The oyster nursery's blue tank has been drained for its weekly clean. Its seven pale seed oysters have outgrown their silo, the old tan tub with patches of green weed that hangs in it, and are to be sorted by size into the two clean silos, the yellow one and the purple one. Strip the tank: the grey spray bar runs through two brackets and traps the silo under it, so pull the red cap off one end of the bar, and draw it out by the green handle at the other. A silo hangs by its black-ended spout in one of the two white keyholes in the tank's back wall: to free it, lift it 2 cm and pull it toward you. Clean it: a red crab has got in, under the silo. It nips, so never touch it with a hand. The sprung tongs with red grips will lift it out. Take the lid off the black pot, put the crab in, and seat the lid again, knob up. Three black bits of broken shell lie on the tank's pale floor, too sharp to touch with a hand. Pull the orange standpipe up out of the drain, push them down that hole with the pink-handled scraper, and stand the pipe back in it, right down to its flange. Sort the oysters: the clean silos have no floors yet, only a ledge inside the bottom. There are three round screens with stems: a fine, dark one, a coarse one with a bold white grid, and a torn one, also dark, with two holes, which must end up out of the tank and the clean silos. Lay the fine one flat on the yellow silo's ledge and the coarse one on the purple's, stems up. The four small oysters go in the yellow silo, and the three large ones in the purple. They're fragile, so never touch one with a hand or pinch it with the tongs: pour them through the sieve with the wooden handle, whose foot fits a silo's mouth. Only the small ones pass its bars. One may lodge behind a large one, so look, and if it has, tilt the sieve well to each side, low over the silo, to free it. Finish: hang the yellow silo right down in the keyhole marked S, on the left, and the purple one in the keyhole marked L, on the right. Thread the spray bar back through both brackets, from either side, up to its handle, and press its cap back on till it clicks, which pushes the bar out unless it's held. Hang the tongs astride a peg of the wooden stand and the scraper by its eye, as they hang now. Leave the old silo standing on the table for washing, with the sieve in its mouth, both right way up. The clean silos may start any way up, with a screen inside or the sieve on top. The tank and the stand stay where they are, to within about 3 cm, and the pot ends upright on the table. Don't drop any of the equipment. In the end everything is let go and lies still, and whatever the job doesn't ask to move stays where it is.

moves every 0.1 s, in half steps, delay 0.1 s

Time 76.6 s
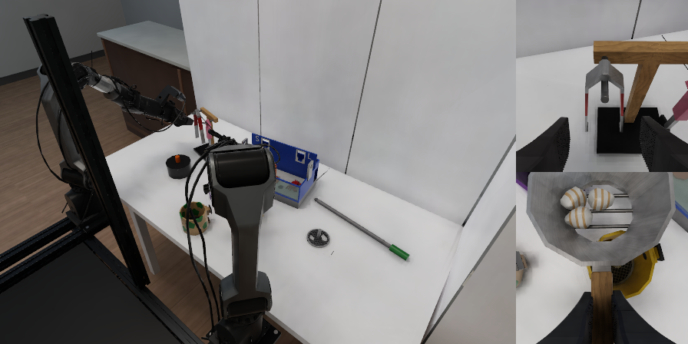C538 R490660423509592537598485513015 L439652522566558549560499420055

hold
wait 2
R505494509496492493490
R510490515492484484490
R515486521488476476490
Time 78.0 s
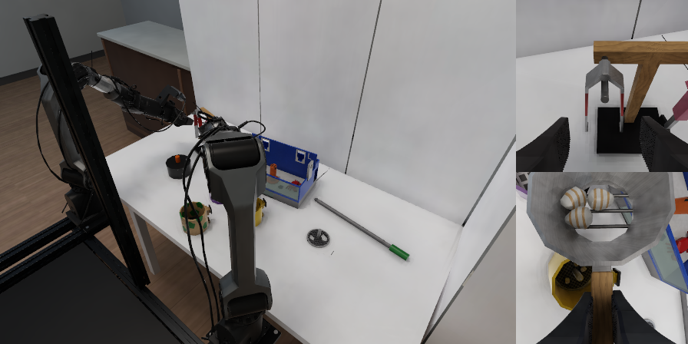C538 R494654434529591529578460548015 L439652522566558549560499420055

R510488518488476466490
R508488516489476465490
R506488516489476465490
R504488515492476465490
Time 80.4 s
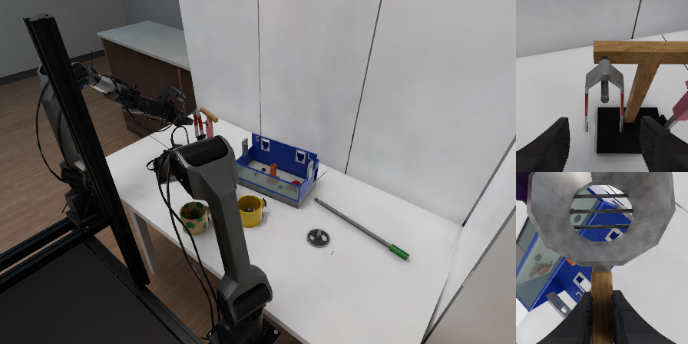C538 R481645447556542572470429564015 L439652522566558549560499420055

R520498489502508493490
R515498490502506493490
R509498495
R505500496
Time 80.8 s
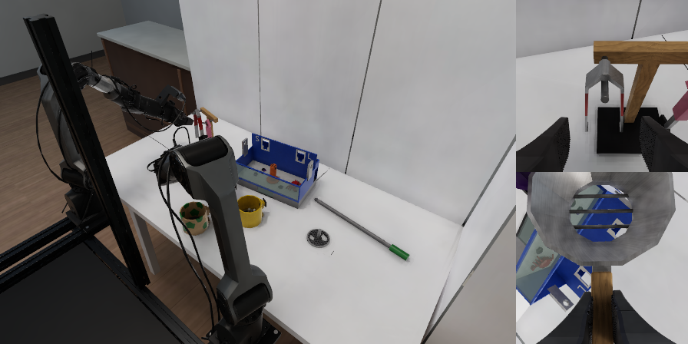C538 R484644446559539570470430564015 L439652522566558549560499420055

hold
hold
hold
hold
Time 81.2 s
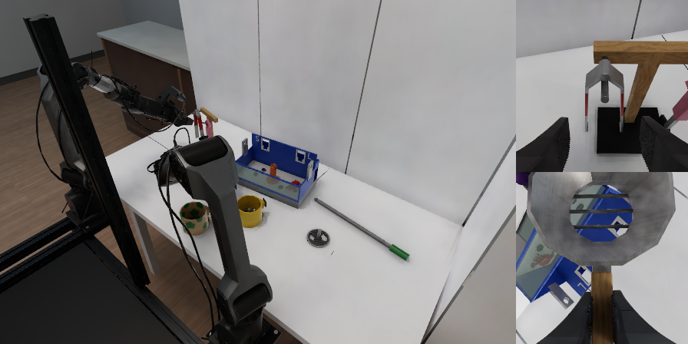C538 R484645446559539570470430564015 L439652522566558549560499420055

R513496500494512515490
R526494500489526530490
R535494495485540551490
R539494491485550564490
R534502482489552571490
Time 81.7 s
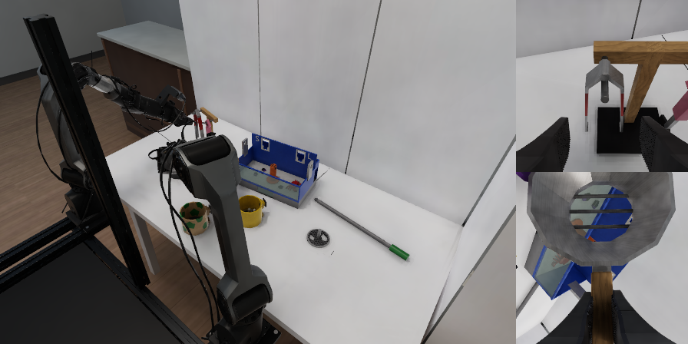C538 R489645445563555555497431572015 L439652522566558549560499420055

R529510476493552573490
R524516470499552574490
R519518469503552576490
R501520470513552575490
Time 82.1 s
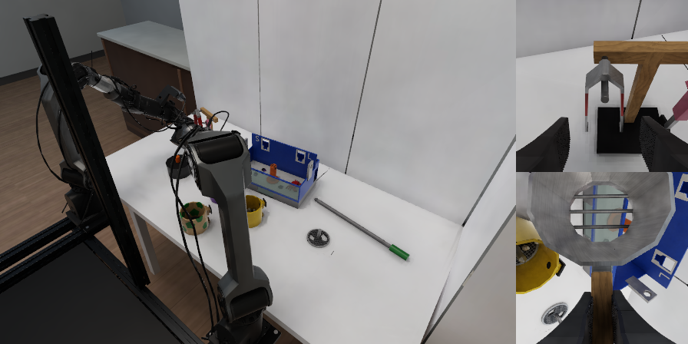C538 R494648439555576535538440570015 L439652522566558549560499420055

R489518471521554576490
R475520466530554574490
R469524463533554574490
R457522458534552573490
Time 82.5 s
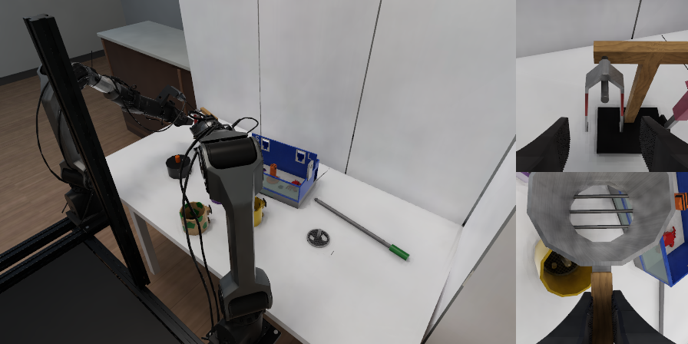C538 R495653430534590527577457548015 L439652522566558549560499420055

R447520455534548573490
R412506443527522564490
R383496433518498553490
R367486431510478541490
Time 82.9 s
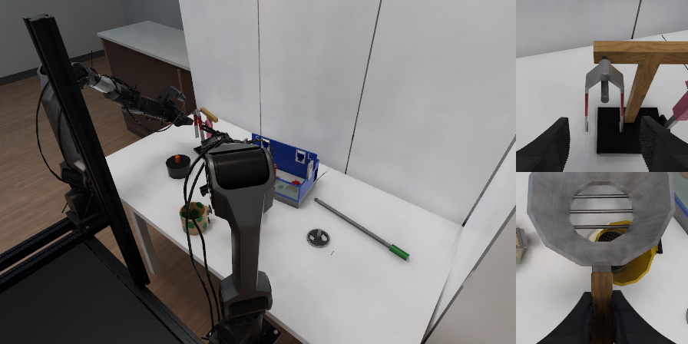C538 R487658418510594532595482524015 L439652522566558549560499420055

R361482433508468535490
R387480451509472526490
R411482467508476522490
R445482491510486515490
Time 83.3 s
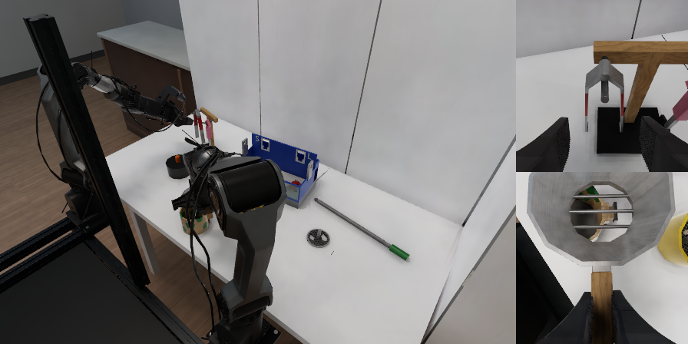C538 R469657405492595531593496536015 L439652522566558549560499420055

R467484504510492512490
R479484512510496510490
R482484515510498510490
R482484515510498510490
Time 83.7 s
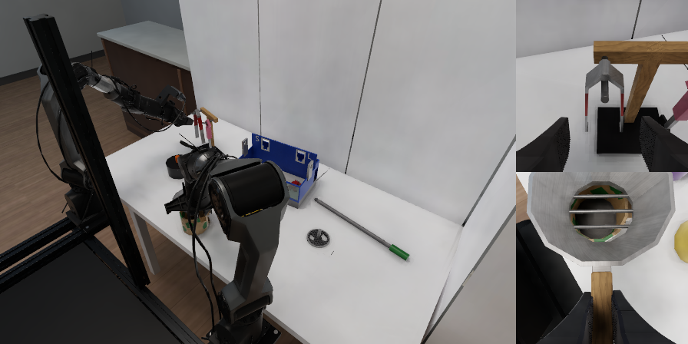C538 R465657403489595530592498539015 L439652522566558549560499420055

R483484517510498510490
R486486514509498508490
R491492508505498503490
R495496504
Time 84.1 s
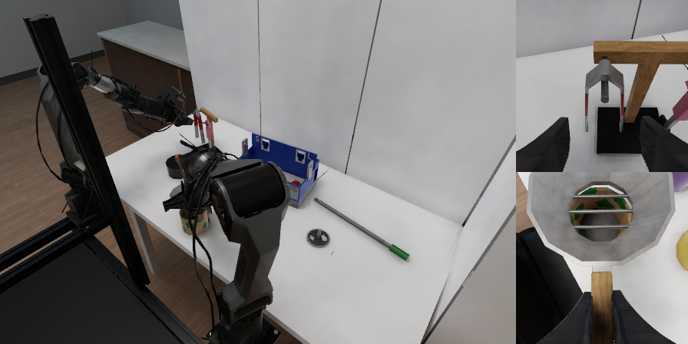C538 R464656405486593534592499540015 L439652522566558549560499420055

hold
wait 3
R510524484493500498490
R519550463486498493490
R517558468489498493490
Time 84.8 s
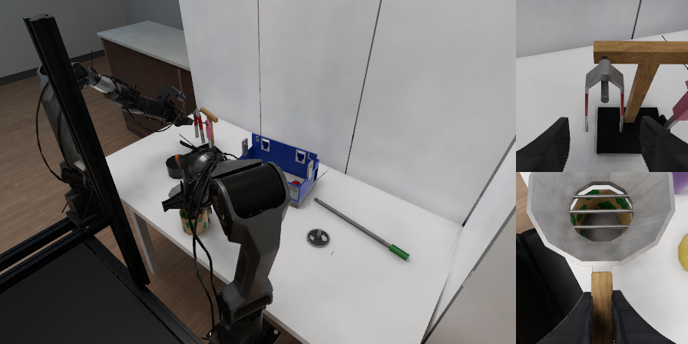C538 R464657403486593533591499541015 L439652522566558549560499420055

R511556478495500497490
R501540502501502502490
R497528515505502503490
R495516519505502503490
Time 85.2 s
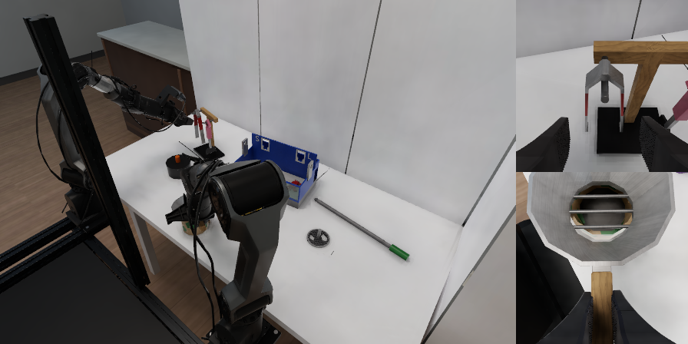C538 R465663401486594532591499542015 L439652522566558549560499420055

R495510519504502502490
R500514510
R504516505
R506520495
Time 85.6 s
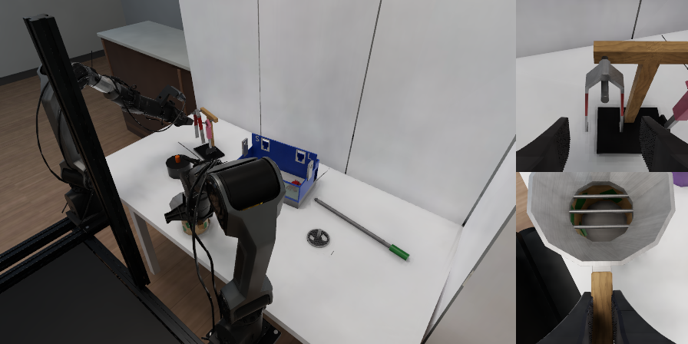C538 R463664404484592535591500542015 L439652522566558549560499420055

R510524487
R509526485500502500490
R511528485502500499490
R510526487503500500490
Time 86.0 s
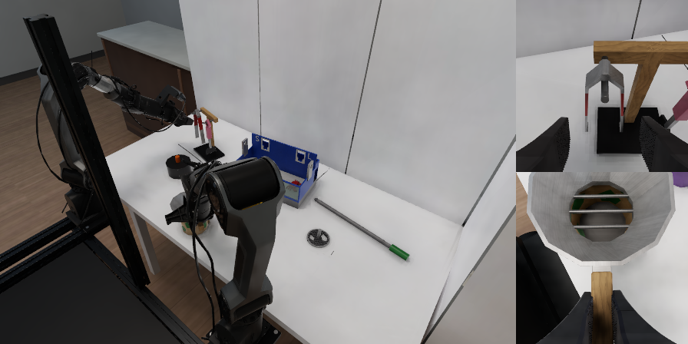C538 R463666404483591538591500541015 L439652522566558549560499420055

R510526484503500500490
R510526484503500500490
R510526484503500500490
R505516493504502502490
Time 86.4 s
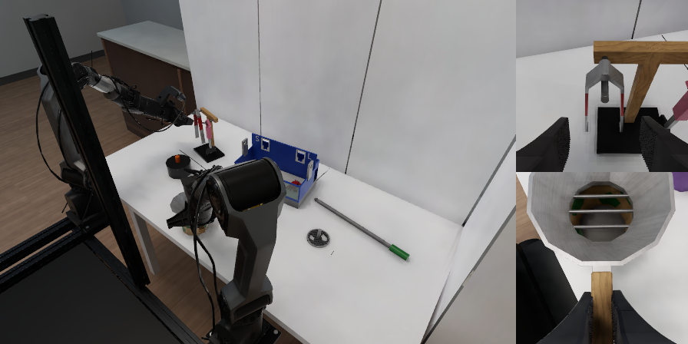C538 R463668404481588543591500542015 L439652522566558549560499420055

R500508503507502502490
R501504502
R501504502
R502506499
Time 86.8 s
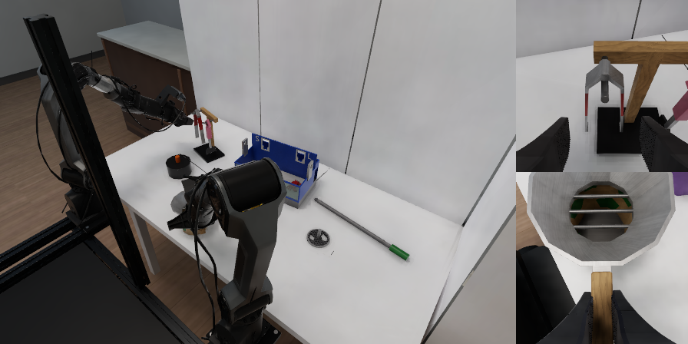C538 R463668404480587546591499541015 L439652522566558549560499420055

R502506499
R502506499
R500506497
R502506499
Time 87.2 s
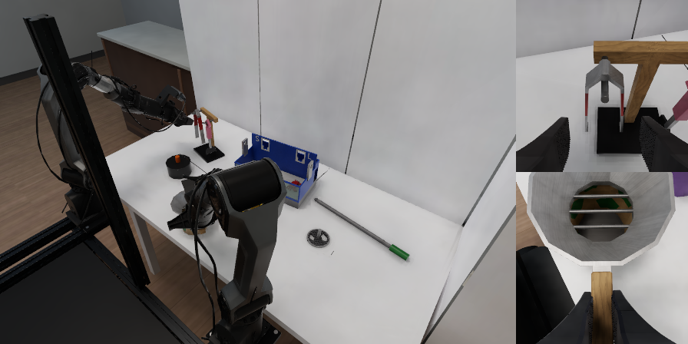C538 R463668404480586546591499541015 L439652522566558549560499420055

R502504499
R502504499
R502504499
R502502499
